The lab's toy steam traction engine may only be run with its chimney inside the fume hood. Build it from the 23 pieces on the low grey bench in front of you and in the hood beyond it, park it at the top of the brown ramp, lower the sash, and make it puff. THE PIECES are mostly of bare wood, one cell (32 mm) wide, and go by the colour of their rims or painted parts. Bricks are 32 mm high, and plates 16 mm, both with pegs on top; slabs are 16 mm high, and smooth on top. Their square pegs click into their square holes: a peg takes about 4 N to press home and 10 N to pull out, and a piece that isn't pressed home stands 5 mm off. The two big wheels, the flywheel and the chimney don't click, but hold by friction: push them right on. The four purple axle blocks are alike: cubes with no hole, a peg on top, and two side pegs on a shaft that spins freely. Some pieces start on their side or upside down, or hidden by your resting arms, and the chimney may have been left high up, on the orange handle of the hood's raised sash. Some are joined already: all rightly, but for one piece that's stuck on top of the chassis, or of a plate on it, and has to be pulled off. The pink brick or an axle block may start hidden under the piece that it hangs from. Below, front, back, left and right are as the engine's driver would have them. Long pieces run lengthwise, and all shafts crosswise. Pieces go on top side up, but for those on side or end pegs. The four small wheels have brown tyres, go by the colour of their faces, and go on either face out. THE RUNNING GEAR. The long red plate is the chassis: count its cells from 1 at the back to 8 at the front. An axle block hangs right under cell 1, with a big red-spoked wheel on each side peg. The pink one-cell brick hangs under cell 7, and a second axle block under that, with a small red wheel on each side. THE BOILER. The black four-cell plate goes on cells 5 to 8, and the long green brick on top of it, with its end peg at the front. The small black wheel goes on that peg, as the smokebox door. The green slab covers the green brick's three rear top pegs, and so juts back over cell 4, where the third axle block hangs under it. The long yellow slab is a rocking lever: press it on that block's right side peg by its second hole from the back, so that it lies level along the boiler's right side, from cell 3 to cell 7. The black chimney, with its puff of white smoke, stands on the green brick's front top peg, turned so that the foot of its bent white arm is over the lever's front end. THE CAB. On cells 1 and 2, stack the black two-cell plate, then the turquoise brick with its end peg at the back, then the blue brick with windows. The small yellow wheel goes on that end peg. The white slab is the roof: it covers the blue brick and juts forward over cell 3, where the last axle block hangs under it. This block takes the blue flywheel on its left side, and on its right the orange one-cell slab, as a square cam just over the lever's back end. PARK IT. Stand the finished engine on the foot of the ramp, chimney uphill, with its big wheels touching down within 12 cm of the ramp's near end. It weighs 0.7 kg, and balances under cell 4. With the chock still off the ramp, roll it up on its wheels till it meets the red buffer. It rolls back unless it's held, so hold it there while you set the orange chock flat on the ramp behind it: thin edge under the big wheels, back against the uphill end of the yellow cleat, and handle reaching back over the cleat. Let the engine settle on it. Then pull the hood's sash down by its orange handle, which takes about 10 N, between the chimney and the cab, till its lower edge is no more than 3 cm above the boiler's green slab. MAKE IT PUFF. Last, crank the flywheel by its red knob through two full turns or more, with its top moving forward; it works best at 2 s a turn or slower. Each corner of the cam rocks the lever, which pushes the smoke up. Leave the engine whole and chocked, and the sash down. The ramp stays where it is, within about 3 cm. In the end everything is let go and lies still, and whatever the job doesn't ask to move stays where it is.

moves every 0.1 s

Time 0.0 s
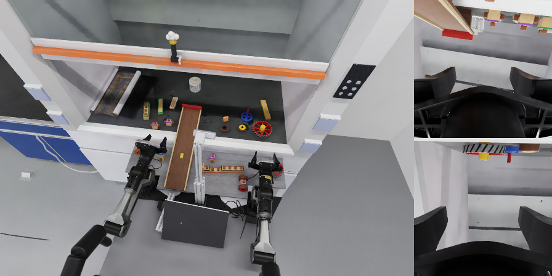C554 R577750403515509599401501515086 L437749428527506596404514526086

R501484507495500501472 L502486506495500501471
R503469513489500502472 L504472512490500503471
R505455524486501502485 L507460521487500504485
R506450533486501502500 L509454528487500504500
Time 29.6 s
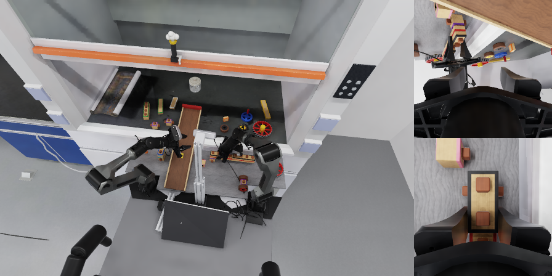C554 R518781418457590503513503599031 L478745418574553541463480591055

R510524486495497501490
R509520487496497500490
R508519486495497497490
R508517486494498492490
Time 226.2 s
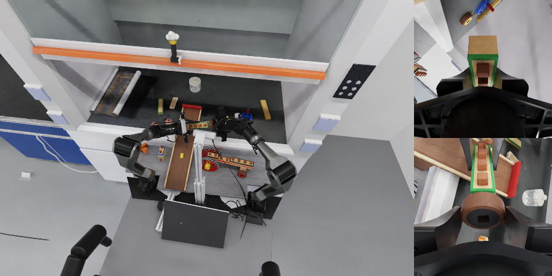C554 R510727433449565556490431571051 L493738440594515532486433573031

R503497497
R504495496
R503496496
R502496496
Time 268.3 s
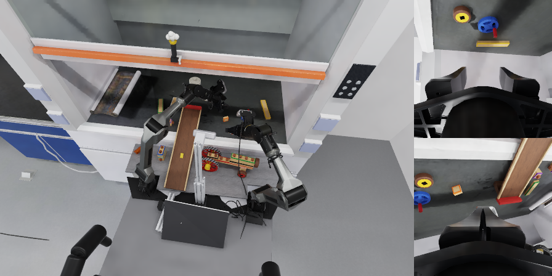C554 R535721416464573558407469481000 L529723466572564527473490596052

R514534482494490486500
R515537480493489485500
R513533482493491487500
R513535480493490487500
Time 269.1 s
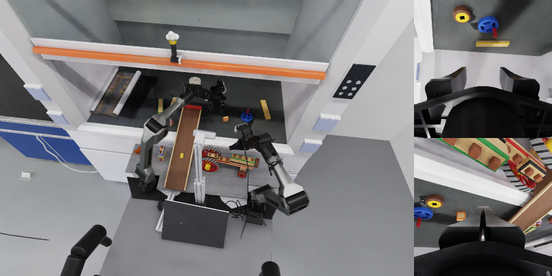C554 R542738407471583547408491461000 L529723466572564527473490596052

R509525484493495493500
R509523485493496493500
R508518488494497495500
R506516491494498496500
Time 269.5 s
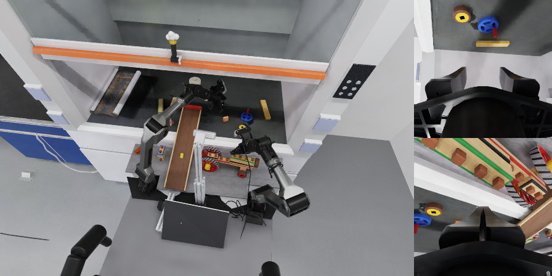C554 R544742405474586544410495457000 L529723466572564527473490596052

R504515492494499497500
R503516493494500498500
R503517493495500498500
R503517492495500498500
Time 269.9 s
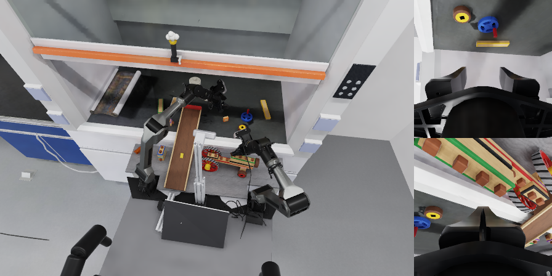C554 R544745405474586544410495456000 L529723466572564527473490596052

R503515492495500498500
R503512493495500498500
R503509493495500498500
R502508493495500498500
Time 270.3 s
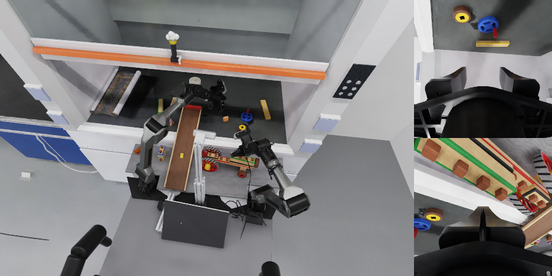C554 R544746404474586544410496456000 L529723466572564527473490596052

R502508493494500498500
R502508493494500498500
R502507493495500499500
R502506494496500499500
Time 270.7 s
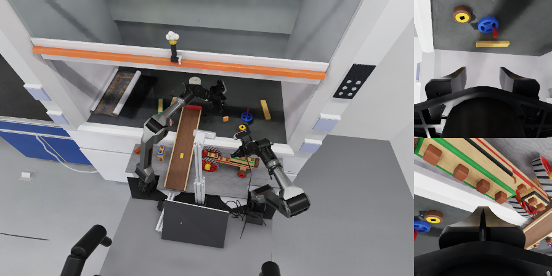C554 R545747403475587542410496456000 L529723466572564527473490596052

R501505496497500499500
R500503498
hold
hold
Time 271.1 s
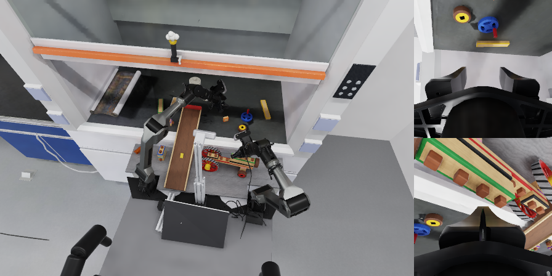C554 R545748403475588541410495456000 L529723466572564527473490596052

hold
R500504500
R500507500499500501500
R500508501
R499507502
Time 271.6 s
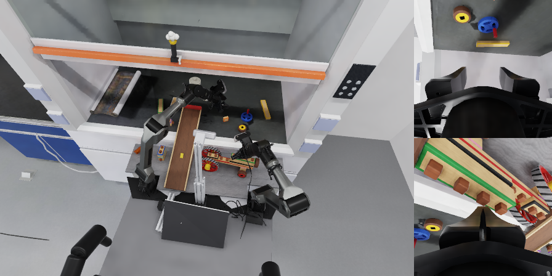C554 R545750402476589539410495456000 L529723466572564527473490596052

R498505503
R498503503
R499505501501499501500
R500507499499499500500
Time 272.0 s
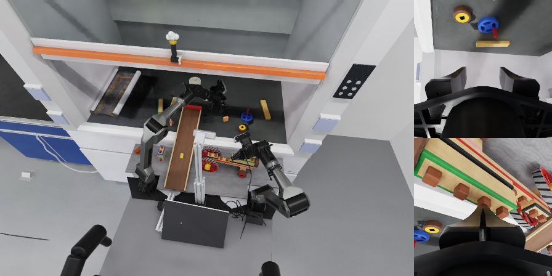C554 R545752402476589540410495456000 L529723466572564527473490596052

R502513494496499499500
R503519489493499497500
R505526484489499496500
R508533479486499495500
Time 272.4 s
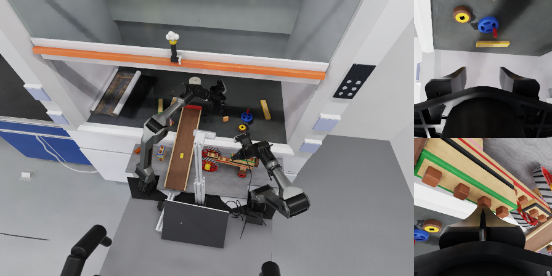C554 R545752402475588540411495456000 L529723466572564527473490596052

R510541472482499493500
R513548465478499491500
R513546466478499492500
R513543468479499492500
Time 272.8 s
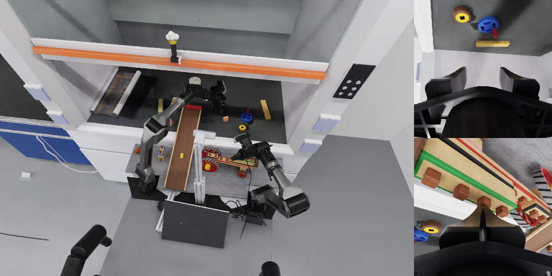C554 R545753402475588540411495456000 L529723466572564527473490596052

R512542468480499492500
R511541469480499492500
R508530478486499495500
R505519488492500497500
R503513492495500498500
R500506497498500500500
R500504499499500500500
R499501501500500501500
R499502500
R500502500
R500502500
R500502500
R500502500
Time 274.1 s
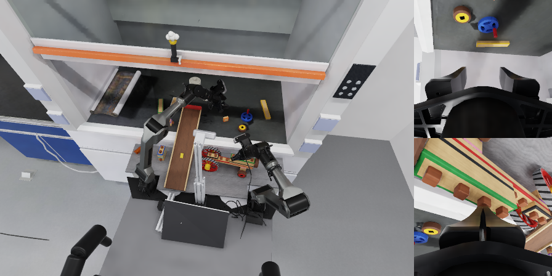C554 R545753402475588540411495456000 L529723466572564527473490596052

R500502500
R500502500
R500502500
R500502500
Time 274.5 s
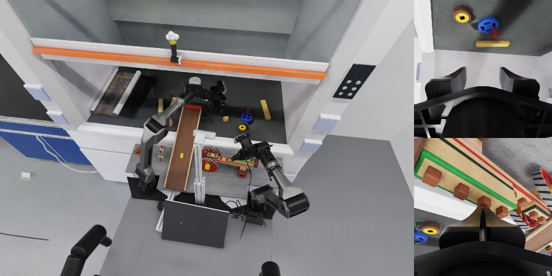C554 R545753402475588540411494455000 L529723466572564527473490596052

R500502500
R501502500
R501502500
R501502499
R501496500 L490499511500494500505
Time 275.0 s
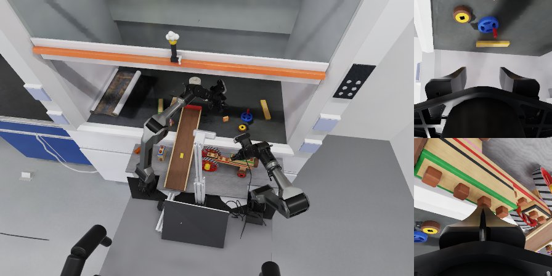C554 R545753402474588540411494455000 L529723466572564527473490596053

R501489500 L480498522499488499505
R501488500 L478497524499488499500
R500482501 L472493528499486499500
R499477504 L468490529500484498500
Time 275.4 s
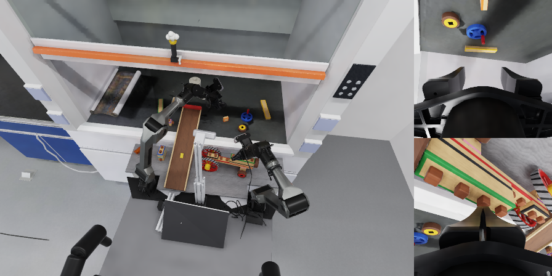C554 R545751401475589538411494456000 L523725473567566534461493592056

R499476504 L469489528501484498500
R499482503 L466488528501483498500
R499488503 L464488529501483498500
R499491503 L465489527501484498500
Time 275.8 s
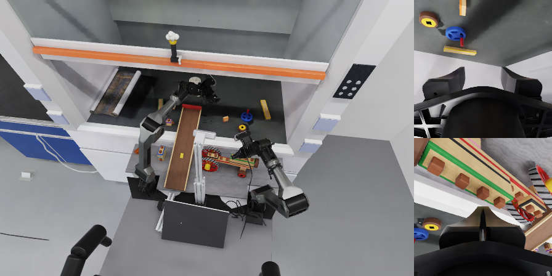C554 R545748401475589538411494455000 L513725482561566545445494583056

R499491503 L463488528502483497500
R499490503 L461488528502483497500
R499490503 L462488526503484497500
R499493503 L460488525503483497500
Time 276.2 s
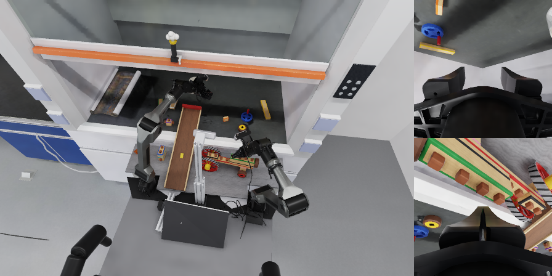C554 R545747402475589539411494455000 L502724490554565554431496572056

R500496502 L459488524503483497500
L460488523503484498500
L458491522503483498500
L455495521502483498500
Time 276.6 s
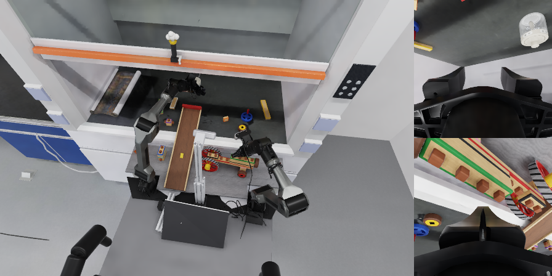C554 R545746402474588539411494455000 L491723496545564563419498559056

L456497519502483499500
L456502516501484500500
L456507513500485500500
L455511511499485501500
